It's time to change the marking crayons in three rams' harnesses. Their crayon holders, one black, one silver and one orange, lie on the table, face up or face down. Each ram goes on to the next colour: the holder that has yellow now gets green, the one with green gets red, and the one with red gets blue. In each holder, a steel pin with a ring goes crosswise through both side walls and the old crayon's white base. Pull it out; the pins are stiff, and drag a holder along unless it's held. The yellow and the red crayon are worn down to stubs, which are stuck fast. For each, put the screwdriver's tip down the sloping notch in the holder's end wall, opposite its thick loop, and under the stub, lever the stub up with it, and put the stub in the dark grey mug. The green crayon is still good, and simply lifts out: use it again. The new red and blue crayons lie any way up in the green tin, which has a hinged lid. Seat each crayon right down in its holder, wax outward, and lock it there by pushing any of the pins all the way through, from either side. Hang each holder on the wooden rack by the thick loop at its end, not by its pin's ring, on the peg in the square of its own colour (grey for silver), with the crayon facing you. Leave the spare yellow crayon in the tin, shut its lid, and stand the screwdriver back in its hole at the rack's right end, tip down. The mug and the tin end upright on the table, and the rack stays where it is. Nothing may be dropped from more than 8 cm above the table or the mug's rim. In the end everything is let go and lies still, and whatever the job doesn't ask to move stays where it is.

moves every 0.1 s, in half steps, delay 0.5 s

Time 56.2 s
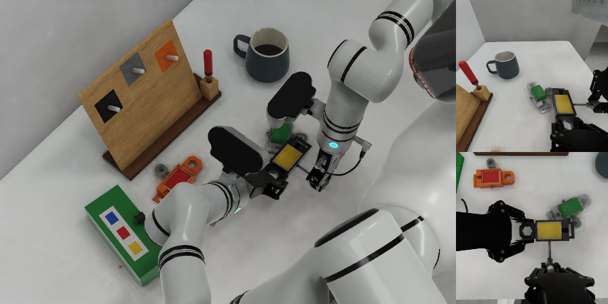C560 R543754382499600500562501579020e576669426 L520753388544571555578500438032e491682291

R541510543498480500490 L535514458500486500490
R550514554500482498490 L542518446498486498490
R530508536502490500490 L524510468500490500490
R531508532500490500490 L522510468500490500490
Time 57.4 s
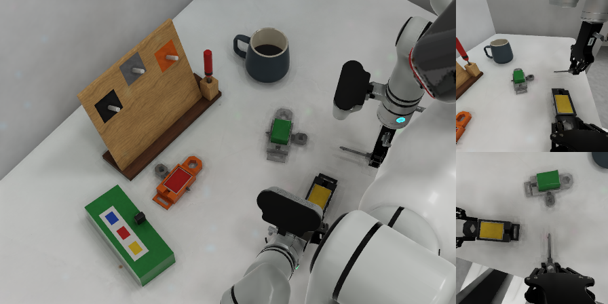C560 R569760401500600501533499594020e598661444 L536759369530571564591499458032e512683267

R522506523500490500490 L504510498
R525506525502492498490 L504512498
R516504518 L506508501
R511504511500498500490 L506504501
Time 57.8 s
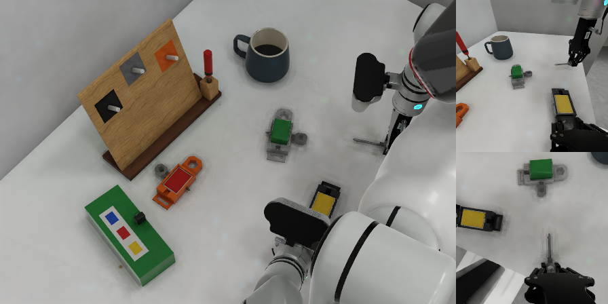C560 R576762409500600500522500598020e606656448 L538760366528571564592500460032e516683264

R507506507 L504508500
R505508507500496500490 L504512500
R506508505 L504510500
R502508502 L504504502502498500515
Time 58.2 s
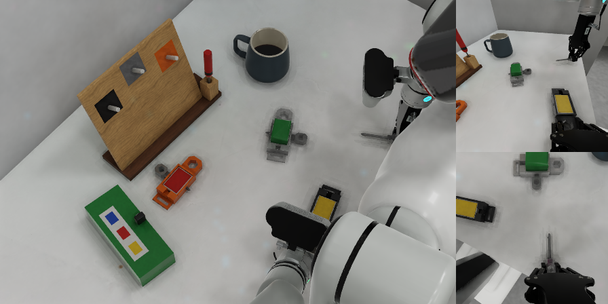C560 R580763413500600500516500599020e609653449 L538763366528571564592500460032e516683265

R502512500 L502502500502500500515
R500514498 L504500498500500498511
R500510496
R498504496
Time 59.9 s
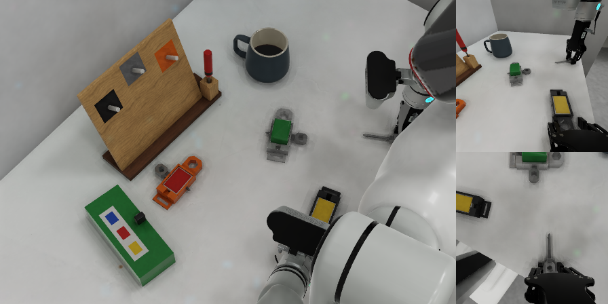C560 R581766414500600500514500599032e611653449 L537761363528570565592500461045e516682263

R500494504 L472492513484474480500
L472492513484474480500
L472490515486474482500
L472492515486474482500
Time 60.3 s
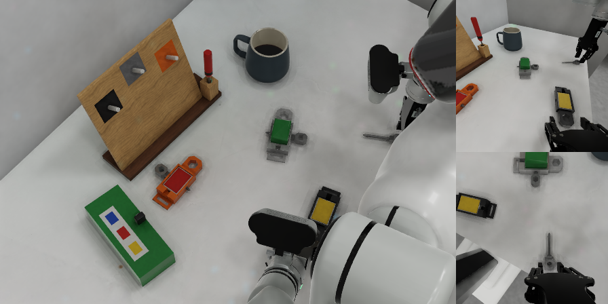C560 R582761414500600499514501599032e610650450 L533759362527573563595488473056e516680261

L472492515486474482500
L472492515486474482500
L472492515486474482500e483510522
L470492517486472482500e483510524
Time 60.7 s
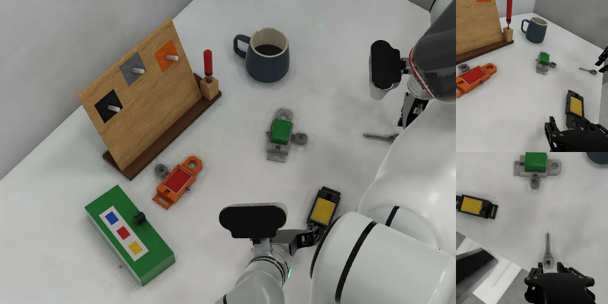C560 R582759414500600500514500599032e611649451 L526757364526577558595469499056e517683264

L468492516486472484500
L472494515486472484500
L472494515486472484500
L470494517486472484500
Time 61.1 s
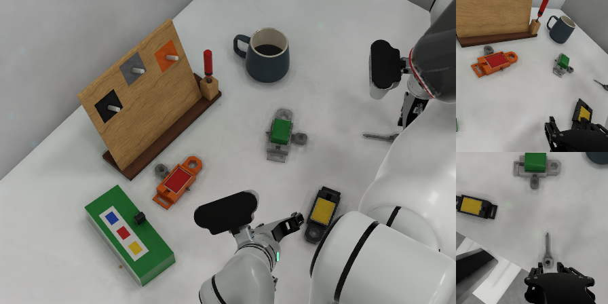C560 R582759414500600500514500599032e611649451 L520756366525580555587457523056e516685268

L470496517486472484500
L472496515486472484500
L472496515485470486500
L470496517487470486500
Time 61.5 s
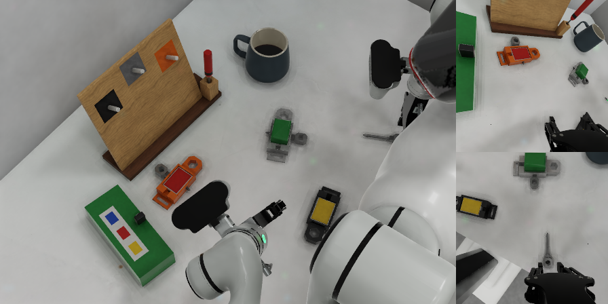C560 R582759414500600500514500599032e611649451 L513755368524583550573450547056e513688274

L472498517487470486500
L472498515485470486500
L472498515485470486500e468496533
L470498517487470486500e466492530
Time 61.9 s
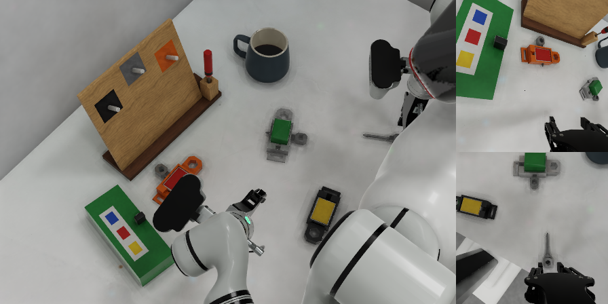C560 R582759414500600500514500599032e611649451 L506754371522586546553450568056e511690281

L466498514487470488500
L468498514487468488500
L472500515487470488500
L472500515487470488500
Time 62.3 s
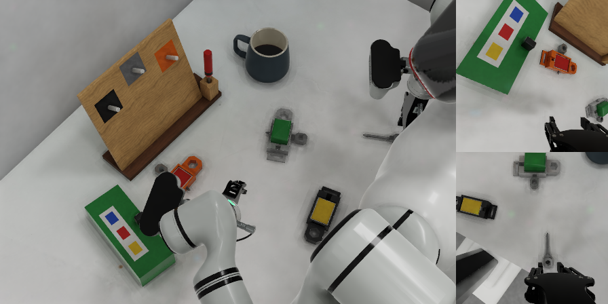C560 R582759414500600500514500599032e611649451 L500754373522588542528453584056e508691288

L472500517487468488500e468486535
L472500517487468490500e468484535
L466500514487470490500
L468502514487468490500
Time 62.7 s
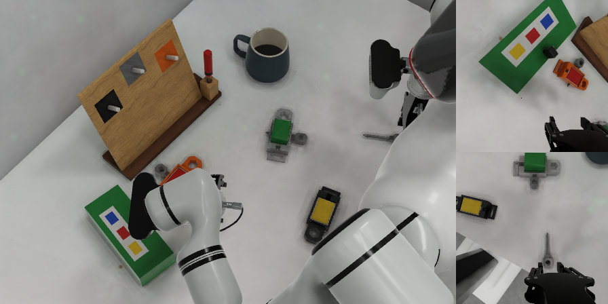C560 R582759414500600500514500599032e611649451 L493755375520590538503461592056e502690294

L472502517487468490500
L472502517487468490500
L470502515487466492500
L472502515487466492500e476476535
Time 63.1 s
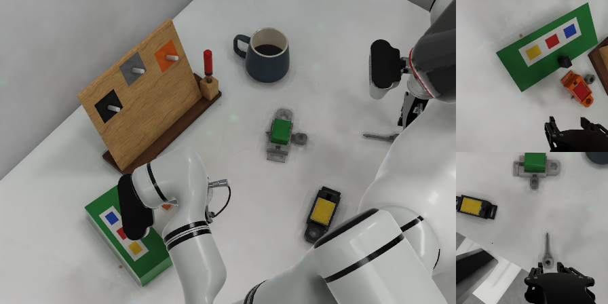C560 R582759414500600500514500599032e611649451 L488755377519592534479470593056e498688301

L472502517489468493500e474474535
L478498514494484497500
L483500510494484497500
L481502510493478495500
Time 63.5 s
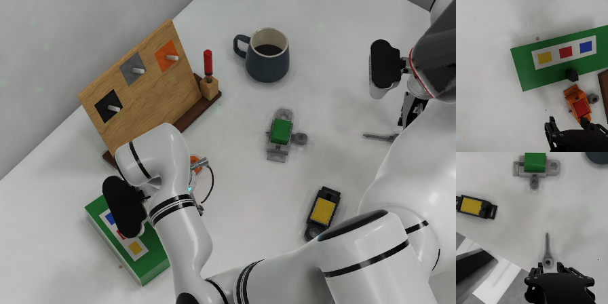C560 R582759414500600500514500599032e611649451 L480756379517594528450484585056e494685310

L481500512494480497500
L489498509498490500500
L493500507498492500500
L491502507496488498500
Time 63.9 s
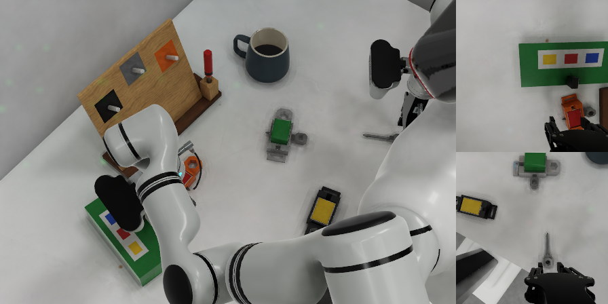C560 R582759414500600500514500599032e611649451 L476757381517595525435492575056e491681316

L489502509496486498500e488482517
L489502509496486498500e488482517
L485500508496488498500
L491498507498492498500
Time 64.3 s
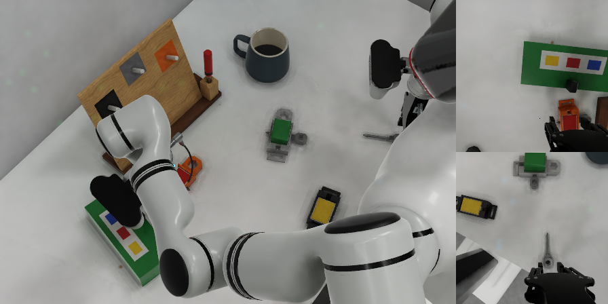C560 R582759414500600500514500599032e611649451 L473757382516596523428495569056e490679319

L497496508
L500498504
L500498504
L500498504
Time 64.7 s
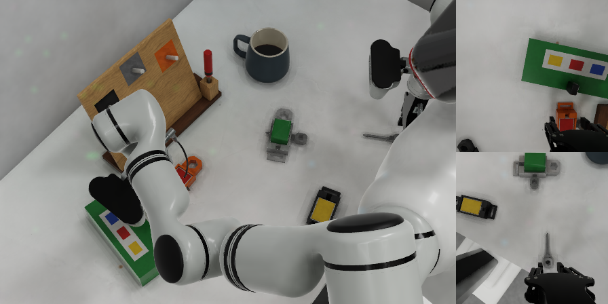C560 R582759414500600500514500599032e611649451 L471759383515597521420500560056e489676322

L500498504
hold
hold
hold
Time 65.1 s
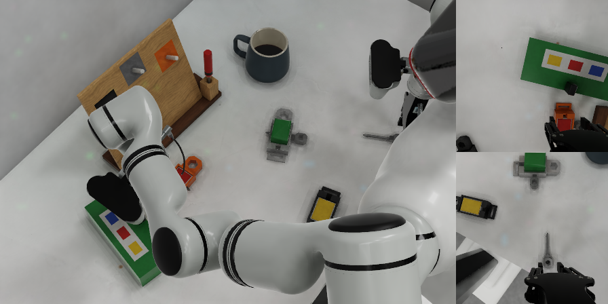C560 R582759414500600500514500599032e611649451 L470758384516596521420500559056e489675324

L502518504
L505538509
L509540509
L507532509
L506518505
L504504502
L502500500500500502474
L500500500500500502474
L502504496498502500484
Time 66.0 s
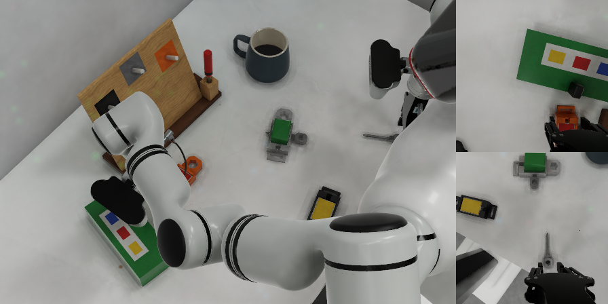C560 R582759414500600500514500599032e611649451 L471765385515596521419500559056e490675326

L502504496498502500489
L502502496498500500489
L502502496498500500489
L502504496
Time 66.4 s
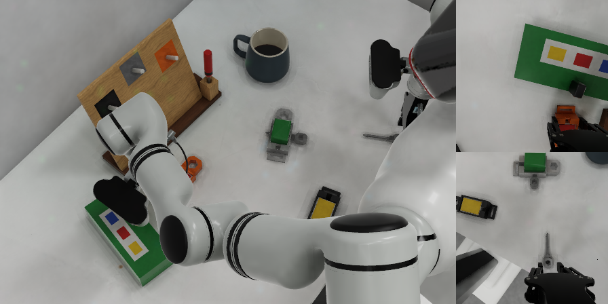C560 R582759414500600500514500599032e611649451 L471765386515596522419499559042e490675327

L500502496
L502478496
L502454496
L498458502502510504490
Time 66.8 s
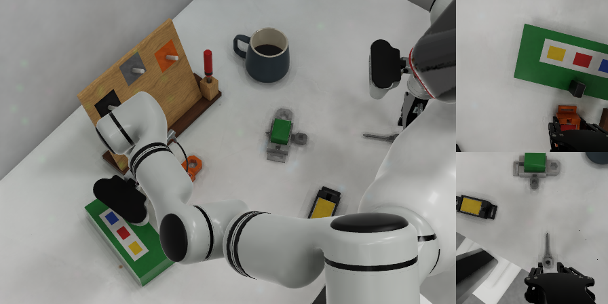C560 R582759414500600500514500599032e611649451 L471765386515597521420499559042e490675327

L500474498501518506490
L509486495499528508490
L509490495499534510490
L511490495499534508490
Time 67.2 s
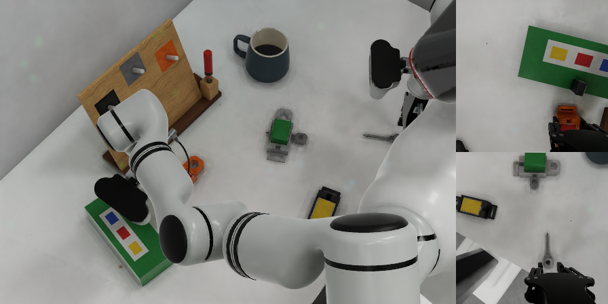C560 R582759414500600500514500599032e611649451 L472761385516597520420500560042e490675326

L511490495499536508490
L512492497499536508490
L514492498499536508490
L515492496499536506490e489492495
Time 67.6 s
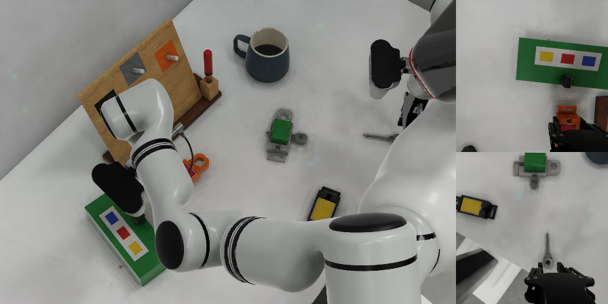C560 R582759414500600500514500599032e611649451 L473758384514598517433497574042e489675324

L513492495499536506490e489490495
L508492499499534508490
L512494497497536506490
L514494498497538506490
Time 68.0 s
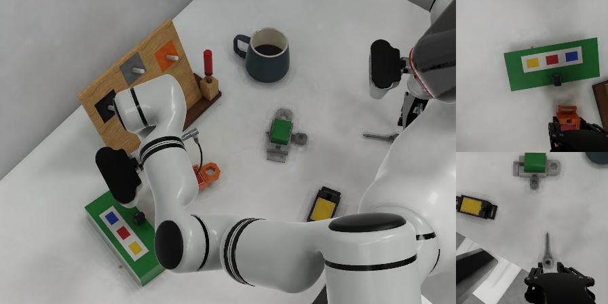C560 R582759414500600500514500599032e611649451 L476757383512599512456494590042e489675324

L514492500499536506490
L514492500500536504490
L514494498498536504490
L514496498498536504490
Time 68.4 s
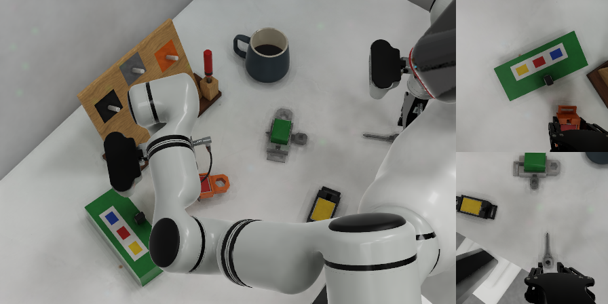C560 R582759414500600500514500599032e611649451 L479756382510599508479495598042e488675323

L514496498498538504490
L514496498496536502490
L514496498496536502490
L514498498496536502490
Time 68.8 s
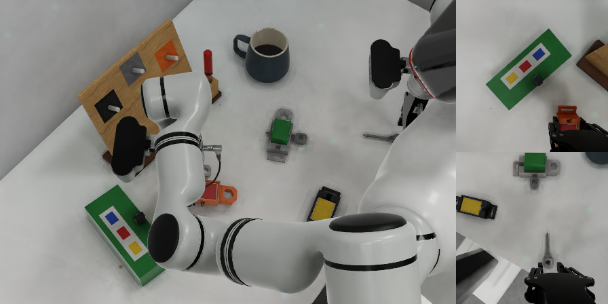C560 R582759414500600500514500599032e611649451 L482756380508600502510497599042e487674324

L516498498496536502490
L514498498498538502490
L516500498496538500490
L514500498496536500490
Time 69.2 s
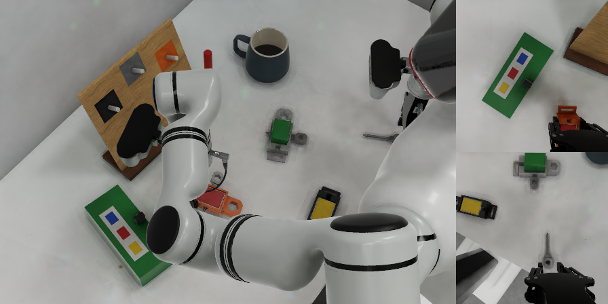C560 R582759414500600500514500599032e611649451 L485755379507600498534500594042e487673325

L516500498496536500490
L516502498496536500490
L516502498494536497490
L516502498494536497490
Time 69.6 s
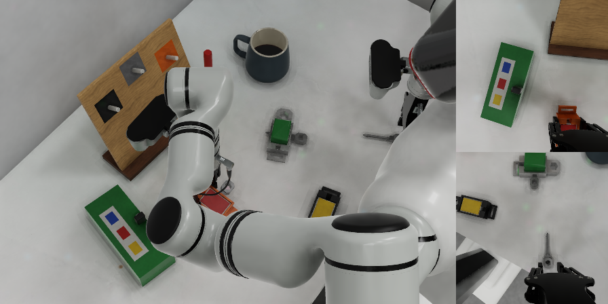C560 R582759414500600500514500599032e611649451 L488756378504600492561503579042e487672327

L516502500494536497490
L516504498494536497490
L516504498494536497490
L514504500494534495490
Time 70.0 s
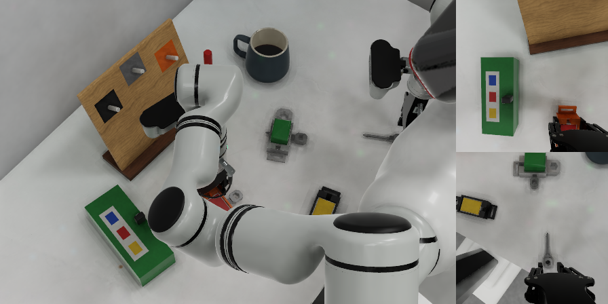C560 R582759414500600500514500599032e611649451 L491757376502599488581506559042e487671329

L514504502496530496490
L510502501498522498490
L512502499496522498490
L510504499494526497490
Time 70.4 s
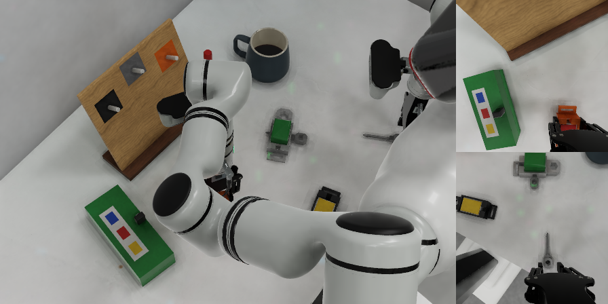C560 R582759414500600500514500599032e611649451 L494758375500598483594506534042e489669332

L512504501496524496490
L508500503498512498490
L504498502e495490506
L502498502e494490503
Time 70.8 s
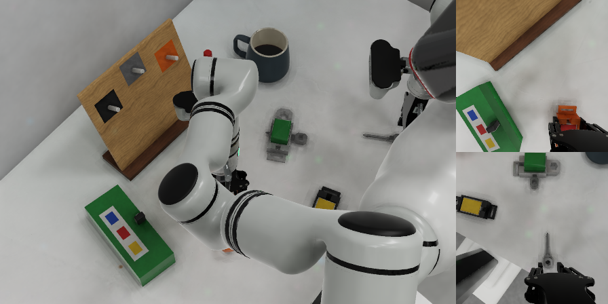C560 R582759414500600500514500599032e611649451 L496759374498598479599505516042e490669335

L497496506
L498498504
hold
hold
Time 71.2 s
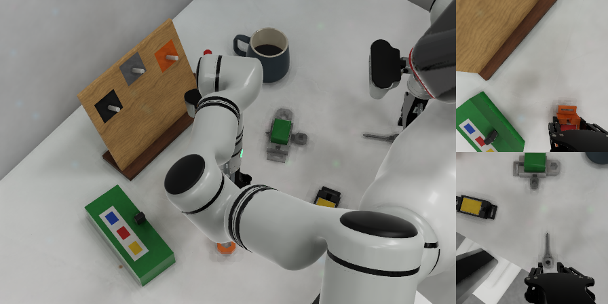C560 R582759414500600500514500599032e611649451 L498760374498597477600503505042e491668337

L506502501498514498490
L510506497494530495490
L512516497494528495490
L510524499496518496490
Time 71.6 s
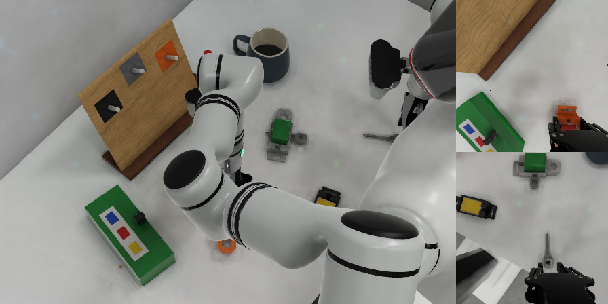C560 R582759414500600500514500599032e611649451 L497760374498597477600503505042e491667338

L508526499498508498490
L506524499
L504514500500502500514
L502506500500500500514
L500502500500500500511
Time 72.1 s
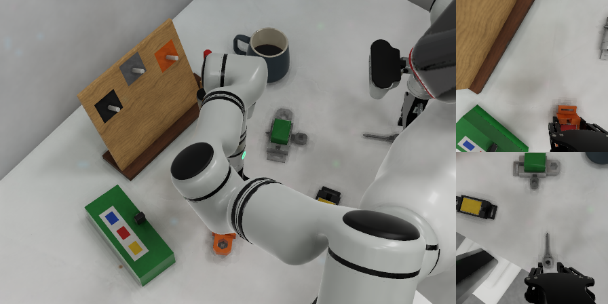C560 R582759414500600500514500599032e611649451 L498763374496597475599500486042e493667340

hold
hold
hold
hold
